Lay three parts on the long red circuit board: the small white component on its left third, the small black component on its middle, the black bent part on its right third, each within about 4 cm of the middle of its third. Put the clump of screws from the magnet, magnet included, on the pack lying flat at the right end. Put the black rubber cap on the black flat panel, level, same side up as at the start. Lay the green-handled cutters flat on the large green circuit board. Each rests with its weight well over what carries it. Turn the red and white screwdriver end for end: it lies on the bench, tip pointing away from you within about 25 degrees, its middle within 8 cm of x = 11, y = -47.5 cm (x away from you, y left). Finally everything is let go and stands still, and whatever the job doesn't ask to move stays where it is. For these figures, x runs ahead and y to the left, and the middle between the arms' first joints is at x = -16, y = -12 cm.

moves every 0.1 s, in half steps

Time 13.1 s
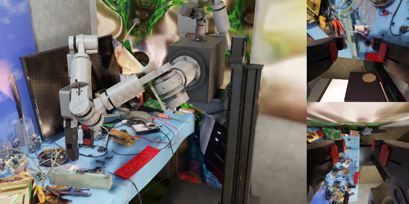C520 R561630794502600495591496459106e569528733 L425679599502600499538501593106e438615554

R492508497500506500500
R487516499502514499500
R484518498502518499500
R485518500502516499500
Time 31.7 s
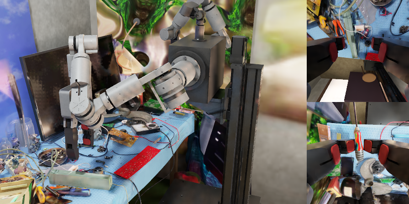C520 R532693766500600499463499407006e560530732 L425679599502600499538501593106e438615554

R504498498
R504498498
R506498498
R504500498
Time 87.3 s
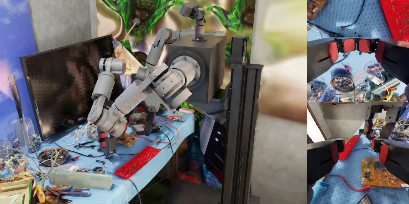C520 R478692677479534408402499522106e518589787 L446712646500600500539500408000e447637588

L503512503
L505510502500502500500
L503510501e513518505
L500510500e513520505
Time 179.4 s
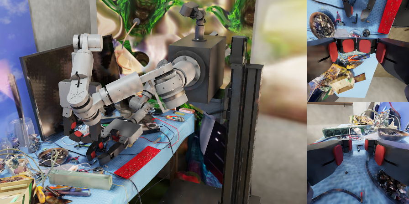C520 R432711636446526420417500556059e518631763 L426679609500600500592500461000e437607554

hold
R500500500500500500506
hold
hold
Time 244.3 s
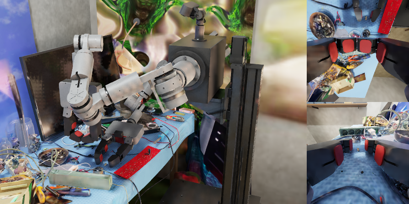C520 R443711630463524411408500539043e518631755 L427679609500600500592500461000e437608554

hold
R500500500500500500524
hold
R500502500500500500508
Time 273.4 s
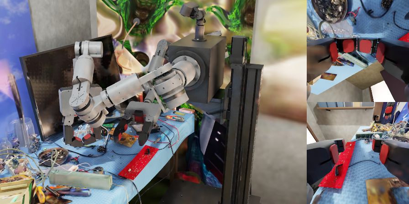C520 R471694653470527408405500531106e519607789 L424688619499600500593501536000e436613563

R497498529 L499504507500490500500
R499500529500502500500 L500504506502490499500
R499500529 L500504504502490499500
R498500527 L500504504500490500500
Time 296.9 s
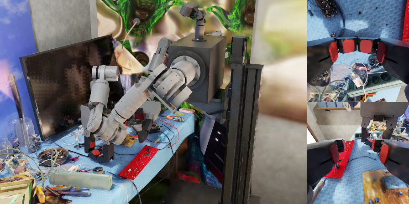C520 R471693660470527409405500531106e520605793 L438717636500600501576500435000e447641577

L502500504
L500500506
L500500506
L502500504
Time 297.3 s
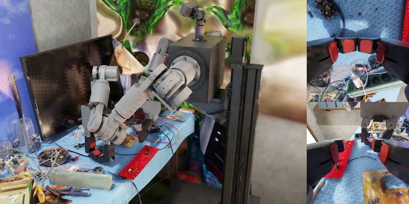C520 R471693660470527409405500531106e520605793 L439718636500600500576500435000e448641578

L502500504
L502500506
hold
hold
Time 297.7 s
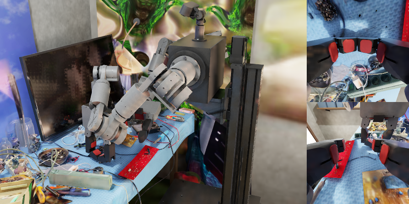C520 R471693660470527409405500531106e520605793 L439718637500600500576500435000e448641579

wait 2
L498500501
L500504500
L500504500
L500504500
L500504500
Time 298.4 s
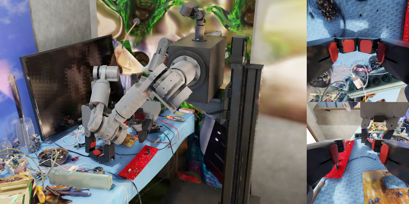C520 R471693660470527409405500531106e520605793 L439718637500600500576500435000e448641579

L500504500
hold
hold
Le506506509
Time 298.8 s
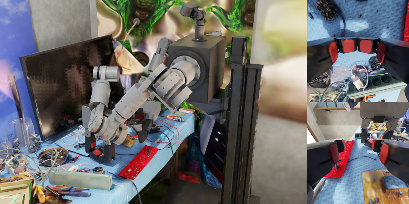C520 R471693660470527409405500531106e520605793 L439719637500600501576500435000e448642579

Le506506509
hold
hold
hold
L500502500
L500504500
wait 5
L500502500
hold
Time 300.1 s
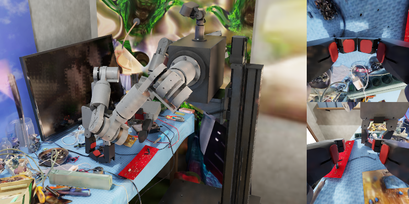C520 R471693660470527409405500531106e520605793 L439719637500600501576501435000e448643579

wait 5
L496500495499514498500
L493500492499530498500
L492500490500534500500
L492500490500534500500
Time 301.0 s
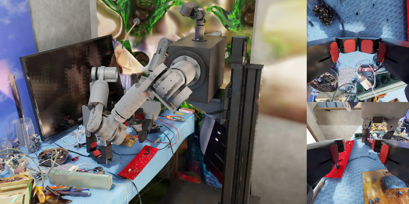C520 R471693660470527409405500531106e520605793 L437719637501600501561501421000e447641577

L491500489500536500500
L491500489500534500500e499498492
L491500489498534501500e500500494
L491502489498534501500
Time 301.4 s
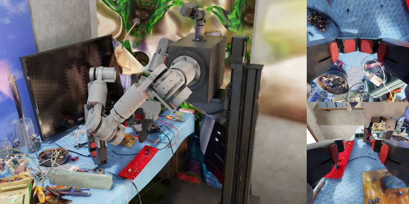C520 R471693660470527409405500531106e520605793 L436719635500600501539501408000e446640575

L493500494500520500500
hold
L499492498
L501484497
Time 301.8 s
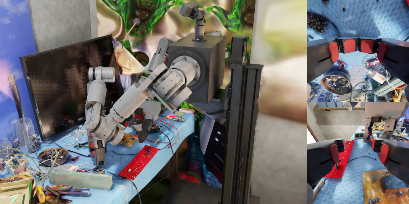C520 R471693660470527409405500531106e520605793 L435718634500600500533500406000e446639574

L500478500
L500474500
L500472500e498494512
L498470501e496490510
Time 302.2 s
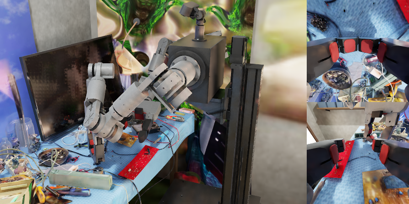C520 R471693660470527409405500531106e520605793 L434714633500600500534500406000e445637575

L497470499
L496472500
L497472499
L497470499
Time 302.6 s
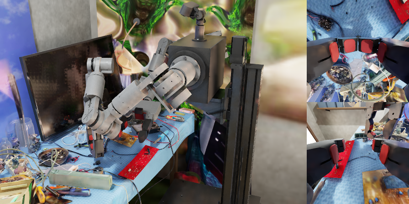C520 R471693660470527409405500531106e520605793 L434707633500600500533500406000e443633577

L497480499
L490488497e487476488
L485490495e486474482
L484490493
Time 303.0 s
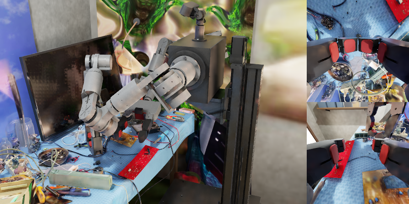C520 R471693660470527409405500531106e520605793 L432704632500600500534500406000e441630576

L488492496
L488492496
L490492496
L490494497
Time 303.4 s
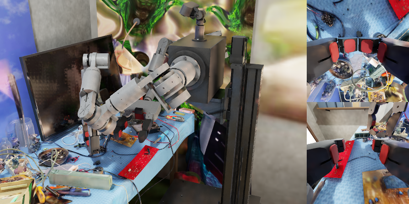C520 R471693660470527409405500531106e520605793 L430703631500600500534500406000e440628575

L490494497
L492494497e494486490
L493496499e494486490
L493496499
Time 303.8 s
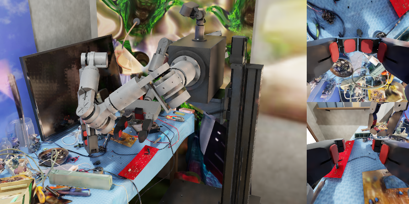C520 R471693660470527409405500531106e520605793 L428702631500600500534500406000e439626574

L495496498
L495496498
L496498500
L496498500
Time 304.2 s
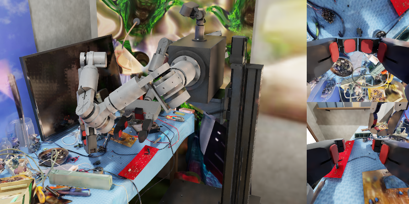C520 R471693660470527409405500531106e520605793 L427702630500600500534500406000e439625573

L497498499
L497496499
L495496498
L495496498
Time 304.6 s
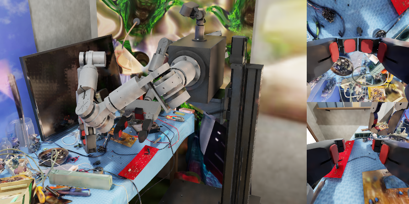C520 R471693660470527409405500531106e520605793 L426701630500600500534500406000e439624573

L496498500
L496498500
L497498497
L497498499
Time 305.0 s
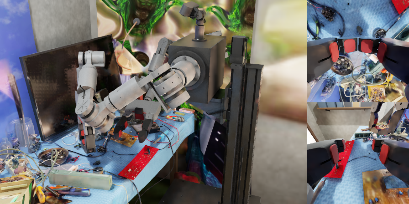C520 R471693660470527409405500531106e520605793 L425701630500600500534500406000e439624573

L496496500
hold
hold
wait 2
L513502501500490500500
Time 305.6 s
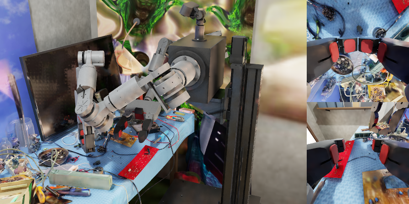C520 R471693660470527409405500531106e520605793 L425700630500600500534500406000e439624573

L524502501500480500500
L530502499497476499500
L519502499497486499500
L518502501500486500500
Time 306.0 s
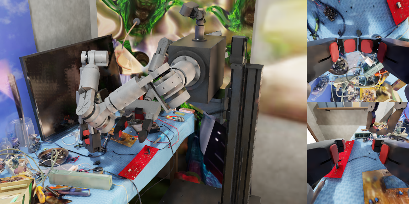C520 R471693660470527409405500531106e520605793 L429700630501600499546499411000e439625574

L526502500500478500500e498500496
L530504499497476499500e498498496
L519502499497486499500
L517502500500486500500
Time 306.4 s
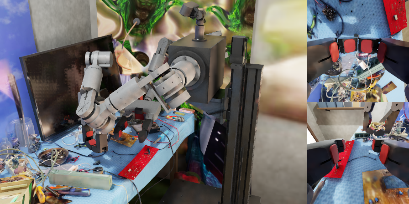C520 R471693660470527409405500531106e520605793 L435701630502600498558497419000e439626574

L523502499500480500500
L527504498497476499500
L519504499497484499500
L519502499500486500500e498496494
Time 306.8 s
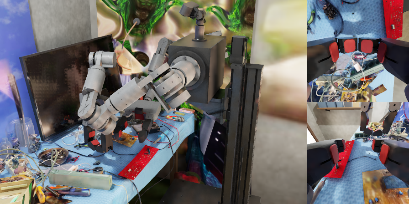C520 R471693660470527409405500531106e520605793 L438701630502600498569497428000e440628576

L523502499500482500500e497496493
L524504496499480498500
L519504499500484500500
L517504500498486501500
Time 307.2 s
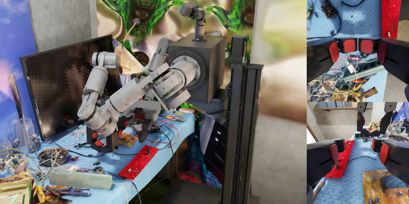C520 R471693660470527409405500531106e520605793 L443702629502600498578497437000e440628575

L519502499497486499500
L517502500499486498500
L514502498500488500500e498496494
L512502497500490500500e498494494
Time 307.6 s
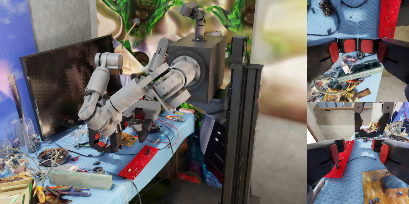C520 R471693660470527409405500531106e520605793 L447702629503600497584496446000e441629576

L512502497500492500500
L508502499500494500500
L506502500500494500500
L508502499498492501500
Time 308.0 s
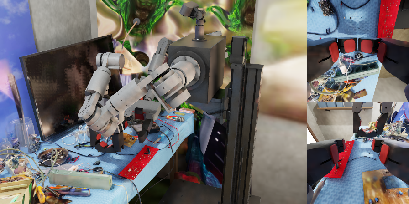C520 R471693660470527409405500531106e520605793 L449703629503600497587496450000e441629575

L509502501498492501500
L507502501
L506502500500496500500
L506502498499494498500
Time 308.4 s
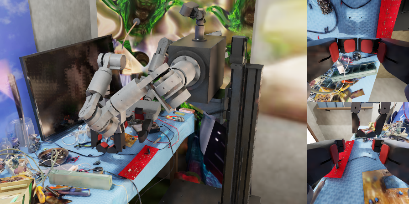C520 R471693660470527409405500531106e520605793 L450703629503600497589496454000e441629576

L506500498
L506500498500496500500
L504500500500494500500
L504502500
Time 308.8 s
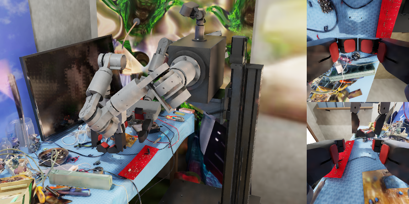C520 R471693660470527409405500531106e520605793 L451703629503600497590496457000e441630576

L504502498500496500500
L506502500
L506500500500496500500e497494497
L504500498e496492495
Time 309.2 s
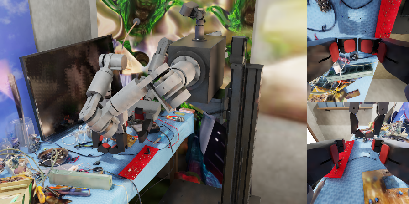C520 R471693660470527409405500531106e520605793 L453703629504600497591495459000e441630576

L504502500500496500500
L504502500500494500500
hold
hold
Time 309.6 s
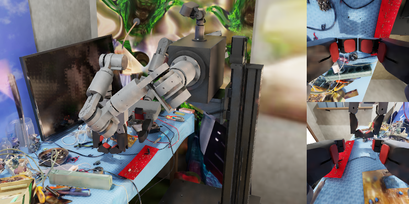C520 R471693660470527409405500531106e520605793 L453703629504600497592495462000e441630576

hold
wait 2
L506506509
L509512518
L511514521501500502500
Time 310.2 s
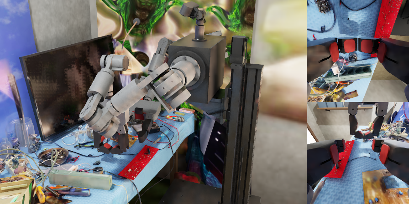C520 R471693660470527409405500531106e520605793 L454705631503600497592496462000e441631578

L509514522
L508512520501500502500
L508514520503502503500
L508516519e516528517
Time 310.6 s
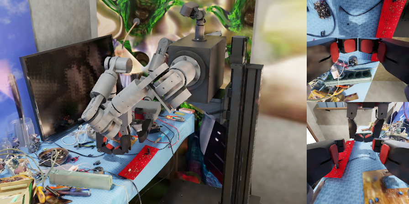C520 R471693660470527409405500531106e520605793 L456708635502600498592498461000e443633581

L509516518e520530522
L509516518
L507514517501500502500
L504508509
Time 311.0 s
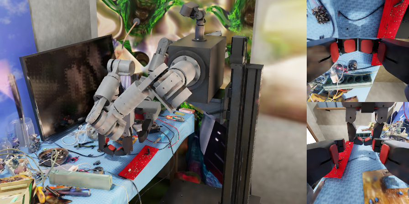C520 R471693660470527409405500531106e520605793 L457711638501600498592498461000e445637584

L502510506
L502514504e516524507
L502514506e518528508
L502514504
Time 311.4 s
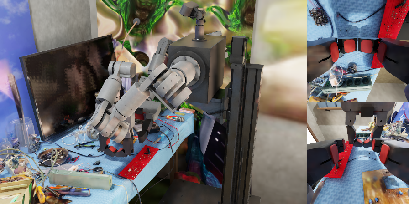C520 R471693660470527409405500531106e520605793 L458714639501600499592499461000e448640585

L502512504
L502510504
L501510502
L500510500e514520503
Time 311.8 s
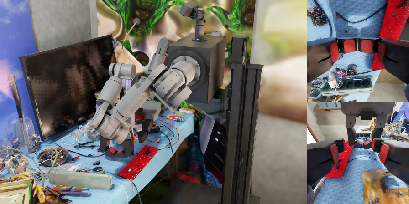C520 R471693660470527409405500531106e520605793 L458716640501600499592499461000e449642585

L500508500e517522504
L502508499
L500508500
L500506500
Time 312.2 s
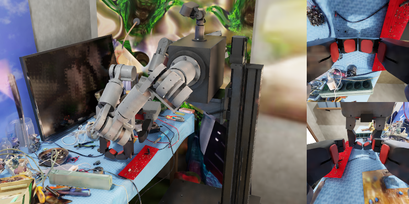C520 R471693660470527409405500531106e520605793 L459717640501600499592499461000e451645585

L500506500
L500506500
L500506500e512514502
L500504500e512514504
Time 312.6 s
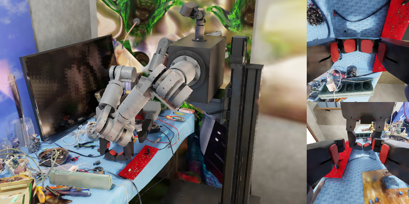C520 R471693660470527409405500531106e520605793 L458719640501600499592499461000e452646585

L500504500
L500504500
L500506500
L500506500
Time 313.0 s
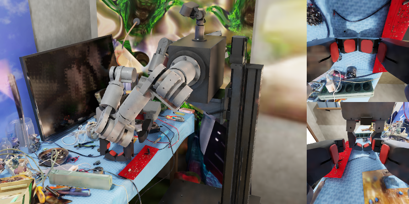C520 R471693660470527409405500531106e520605793 L458719640501600499592499461000e453647585

L500504500
L500504500
L500504500e510512503
L500504500e512512504
